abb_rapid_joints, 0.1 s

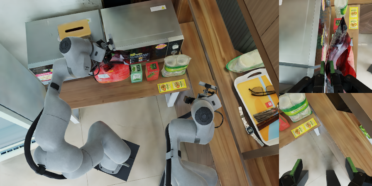R joints 6 -61 8 -159 1 128 12, 355 -144 405, 50 0 -87, 3 -100 2, 86. L joints -23 -46 45 -135 5 124 71, 437 383 443, 50 -31 -81, -74 -63 -21, 9. Camera -111 11 1589, 32 12 -94, 35 -94 0
T_ROB_R: MoveAbsJ [6.4,-61.0,8.3,-159.0,1.2,127.5,11.8], vmax, fine, tool0;
T_ROB_R: g_MoveTo 85.6;
T_ROB_L: MoveAbsJ [-23.3,-46.5,44.7,-135.3,5.0,123.7,71.3], vmax, fine, tool0;
T_ROB_L: g_MoveTo 8.8;

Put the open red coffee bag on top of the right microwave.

T_ROB_L: MoveAbsJ [-22.8,-42.4,39.2,-125.1,4.1,118.6,62.6], vmax, fine, tool0;
T_ROB_L: g_MoveTo 0.0;
